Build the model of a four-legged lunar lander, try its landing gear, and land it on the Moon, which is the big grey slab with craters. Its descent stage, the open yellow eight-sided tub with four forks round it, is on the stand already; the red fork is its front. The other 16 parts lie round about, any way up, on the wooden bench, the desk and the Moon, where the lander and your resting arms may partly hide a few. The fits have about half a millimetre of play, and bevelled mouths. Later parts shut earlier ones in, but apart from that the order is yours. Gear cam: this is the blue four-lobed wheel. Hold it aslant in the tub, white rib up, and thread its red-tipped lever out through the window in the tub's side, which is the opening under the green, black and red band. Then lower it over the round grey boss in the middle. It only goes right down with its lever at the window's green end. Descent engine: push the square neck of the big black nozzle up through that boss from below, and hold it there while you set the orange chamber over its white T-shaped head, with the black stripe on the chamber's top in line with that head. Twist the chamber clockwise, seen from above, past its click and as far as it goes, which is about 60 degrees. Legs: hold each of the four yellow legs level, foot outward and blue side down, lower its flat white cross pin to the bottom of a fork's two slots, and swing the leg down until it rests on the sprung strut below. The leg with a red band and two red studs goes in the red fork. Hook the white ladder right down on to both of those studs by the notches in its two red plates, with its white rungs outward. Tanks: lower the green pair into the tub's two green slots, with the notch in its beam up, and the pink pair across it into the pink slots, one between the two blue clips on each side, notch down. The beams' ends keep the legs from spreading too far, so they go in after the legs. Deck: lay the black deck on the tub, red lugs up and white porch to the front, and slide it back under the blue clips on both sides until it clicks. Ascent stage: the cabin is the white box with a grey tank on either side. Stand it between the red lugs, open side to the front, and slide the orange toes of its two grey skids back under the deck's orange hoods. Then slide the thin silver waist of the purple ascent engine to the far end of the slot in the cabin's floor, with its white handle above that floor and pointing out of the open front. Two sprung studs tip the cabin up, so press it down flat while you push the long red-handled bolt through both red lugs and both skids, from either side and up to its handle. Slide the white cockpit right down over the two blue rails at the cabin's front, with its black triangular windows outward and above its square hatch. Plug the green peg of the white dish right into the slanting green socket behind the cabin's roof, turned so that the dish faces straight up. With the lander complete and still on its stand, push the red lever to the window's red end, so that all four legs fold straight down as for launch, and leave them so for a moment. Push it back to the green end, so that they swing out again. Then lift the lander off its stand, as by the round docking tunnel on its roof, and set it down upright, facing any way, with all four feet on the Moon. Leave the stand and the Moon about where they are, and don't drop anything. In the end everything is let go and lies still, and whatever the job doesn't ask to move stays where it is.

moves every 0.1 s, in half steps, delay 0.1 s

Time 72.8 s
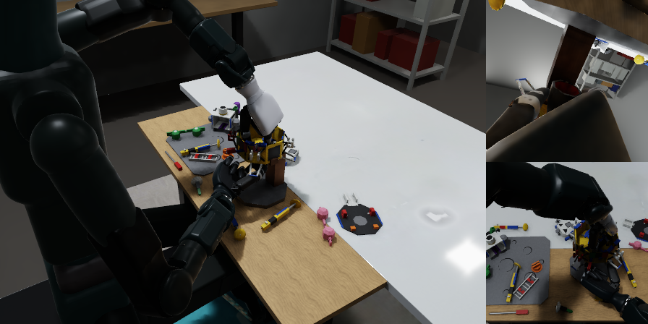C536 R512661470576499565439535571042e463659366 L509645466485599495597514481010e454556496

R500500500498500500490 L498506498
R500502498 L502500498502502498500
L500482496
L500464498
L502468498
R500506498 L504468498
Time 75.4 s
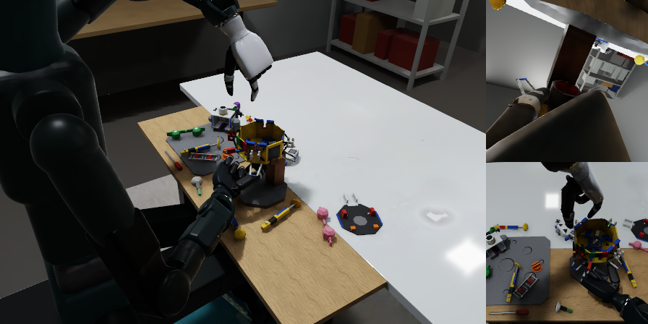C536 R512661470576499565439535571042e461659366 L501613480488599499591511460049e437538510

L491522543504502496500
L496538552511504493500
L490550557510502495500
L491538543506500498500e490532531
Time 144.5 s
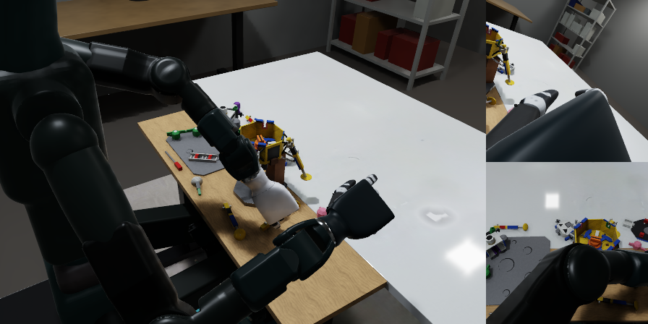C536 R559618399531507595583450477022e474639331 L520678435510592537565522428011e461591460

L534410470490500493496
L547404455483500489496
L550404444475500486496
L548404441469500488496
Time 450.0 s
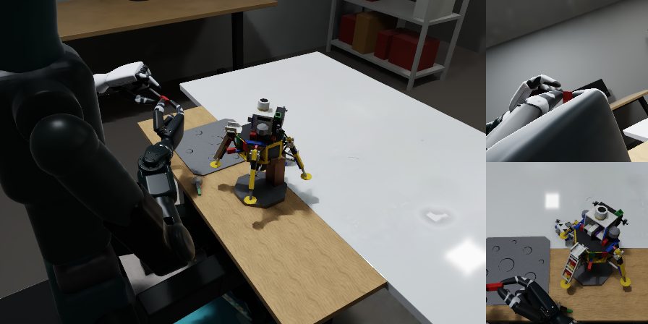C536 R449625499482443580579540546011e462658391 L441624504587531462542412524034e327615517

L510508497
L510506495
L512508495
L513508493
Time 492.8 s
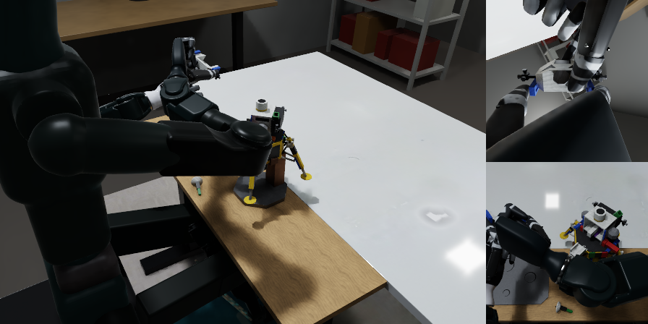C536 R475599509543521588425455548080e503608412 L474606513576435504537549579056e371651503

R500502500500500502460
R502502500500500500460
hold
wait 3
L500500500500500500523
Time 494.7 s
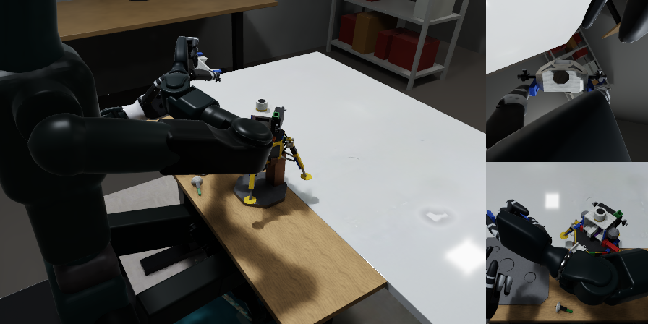C536 R477600509542532585430452553080e504606412 L456613505573432502543548576067e350651492

R513484493492504505490 L455522483
R517494487483506511490 L444514472502498500500
R521488486481508511490 L432520465e430478413
R515486491490506503490 L458520477e454488420
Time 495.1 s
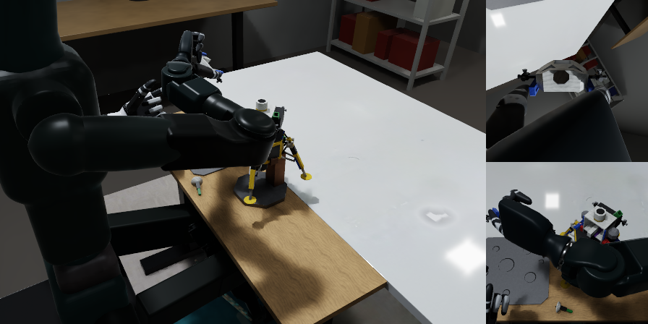C536 R479599507541544580436452560080e505601412 L447616500572431502543548576067e340649481

R513490489490506501490e510456499 L455520483499494508500
R515502481483508507490e512448497 L446516470503494508500
R522492480481510507490 L435518461503496510500e434454415
R517486487492506501490 L458516475499498508500e459470425
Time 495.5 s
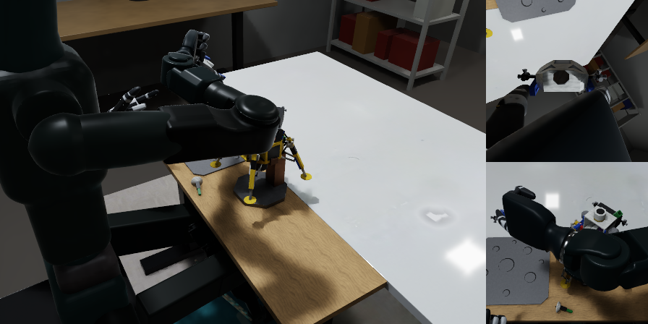C536 R481601504542556572442456568080e507594412 L437618495574433502541547578067e331645469

R519492481486508503490 L480512497498496506500
R524508468473514510490e509440493 L496504502
R531502462471518510490e509424491 Le506502470
R535494460473520510490 Le509504463
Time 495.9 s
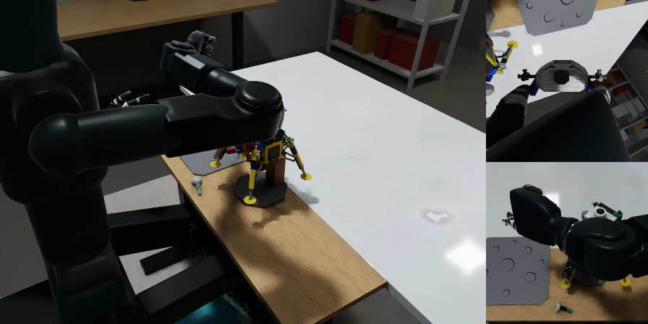C536 R484603499541570559450463578080e508586412 L433619493576435503539548579067e326641460

R537496459475520510490
R535500456475520512490e503430482
R535504454475522514490e501426480
R539492455477524510490 Le511504465
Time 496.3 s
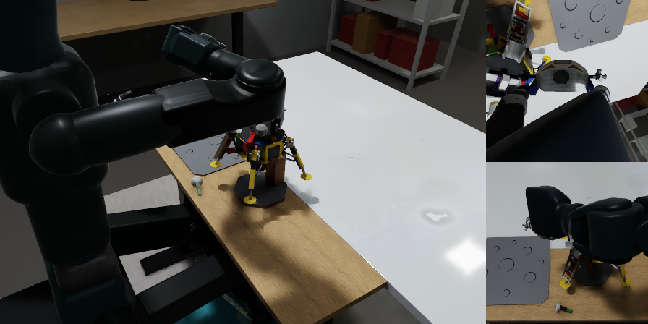C536 R489607490538585537464477590080e509575410 L433619493576435503538548579067e327642456

R535490456481526513490 Le513504459
R531498458481526517490
R531500460482526521490e498446478
R531500462484526521490e498442476
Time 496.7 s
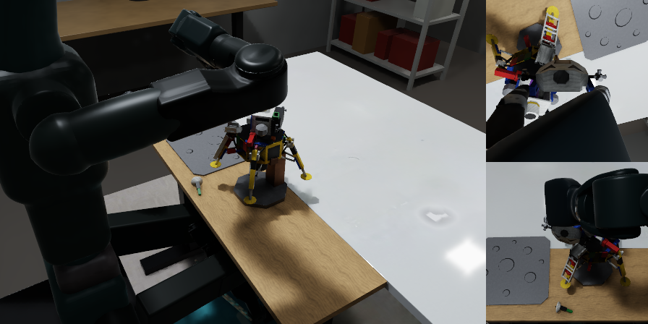C536 R493609481530594516482489598080e509568407 L433620493576435503538549579067e329642452

R536484469489528517490 Le512502469
R534484474492530521490 Le514502467
R532494478494530524490
R534498480496530524490e500470478
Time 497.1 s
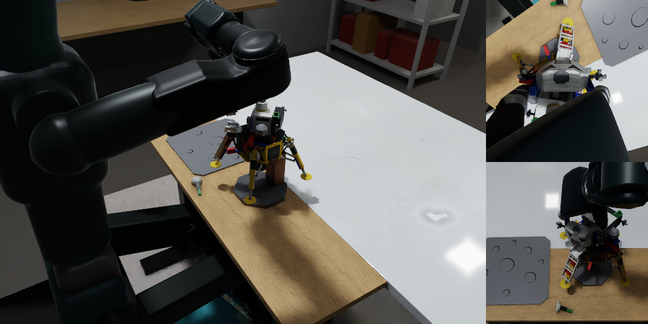C536 R498609476516599503501497600080e509561403 L433620493576435503538549579067e330643449

R533500486498530522490e498464478
R538486495503526514490 Le512502477
R528482500505518512490 Le512502475
R520494497503510508490
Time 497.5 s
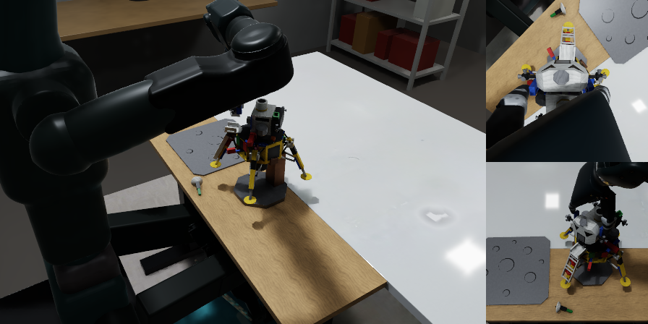C536 R504609473501600500520500598080e509558400 L433620493576435503538549579067e331643448

R516500497502506504490e495470488
R514504495e491464489
R518492495502502498490
R516488499 Le509502481
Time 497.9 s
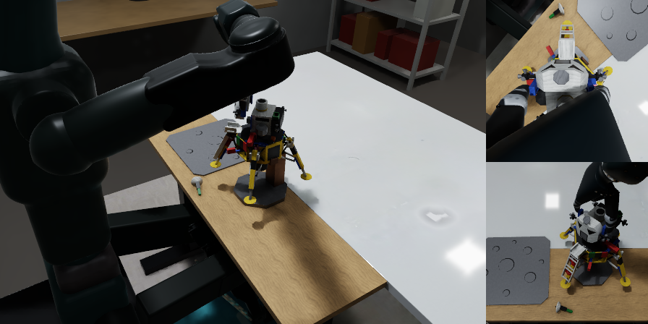C536 R507611473498600500524500597080e509555399 L433620493576435503538549579067e332643446

R510496497 Le509502481
R504498498e496488498
Re496488500
R500496498
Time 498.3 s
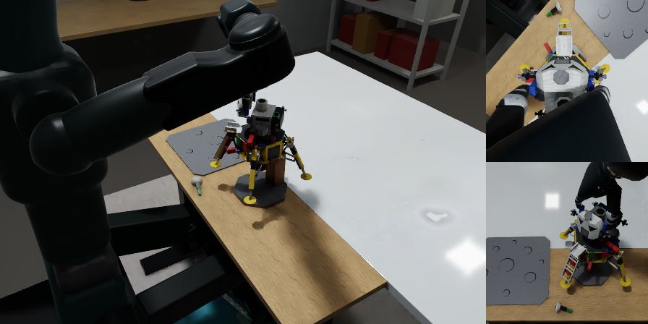C536 R509611473498600501524499597080e509554398 L433620493576435503538549579067e333643444

R500494500
hold
hold
hold
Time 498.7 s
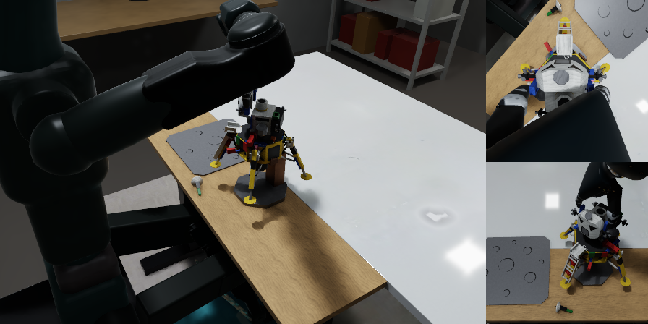C536 R509610473498600501524499597080e509553397 L433620493576435503538549579067e333643444

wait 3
R504500498500502498490
R510500499500502496490
R516500499500502494490
R514500501
R506504500e494484500
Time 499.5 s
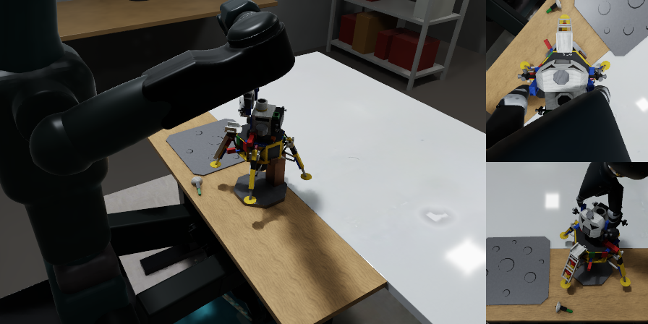C536 R510610472499600501524499597080e509552397 L433620493576435503538549579067e333643444

R504510500e494484502
R502504500
R502510500
R500516500
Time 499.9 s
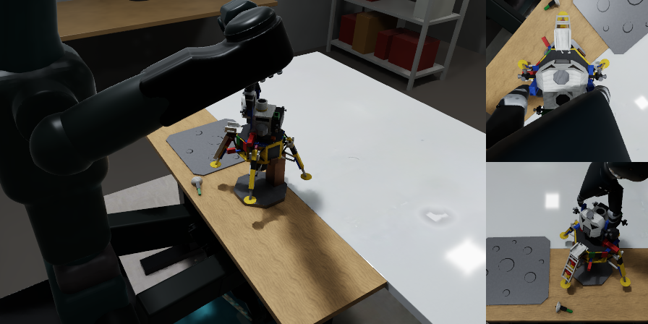C536 R511611472501600502525498597080e508551397 L433620493576435503538549579067e333643444

R500512500
R500514500
R500518500
R500516500
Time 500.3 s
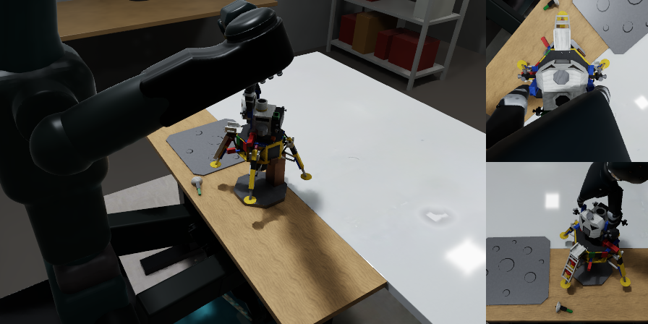C536 R511612472500600502525498597080e508551397 L433620493576435503538549579067e333643444

R500518500
R500520500
R500518498
R500518498
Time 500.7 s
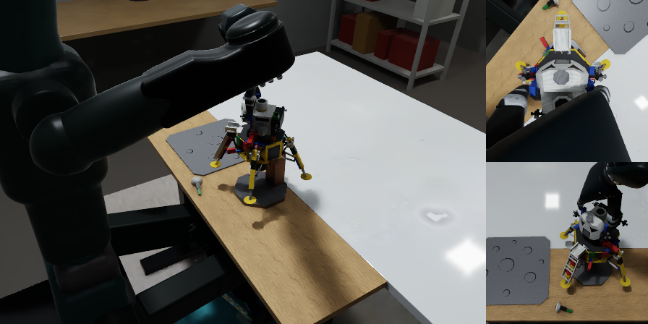C536 R511614472500600503525497597080e509553397 L433620493576435503538549579067e333643444

R500520500
R500518500
R500518500
R500520500
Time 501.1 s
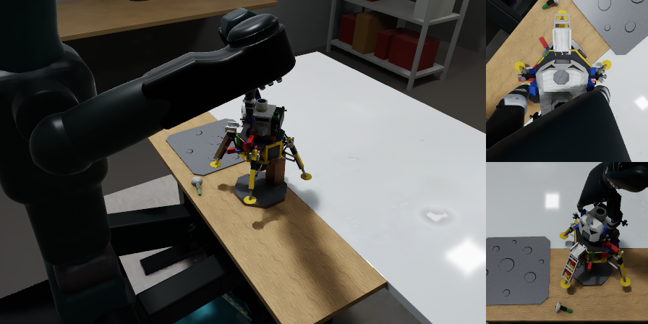C536 R511616473500600503525497597080e509554398 L433620493576435503538549579067e333643444

R500518500
R500516498
R500518496
R500516496
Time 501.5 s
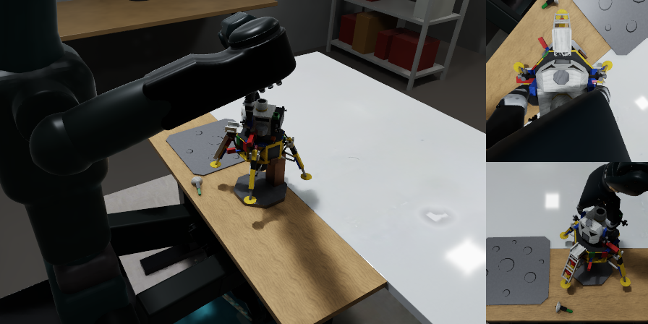C536 R511618473500600503525497597080e509555398 L433620493576435503538549579067e333643444

R500512496
R500508496
R500508496
R500508496
R498508496
R500508498
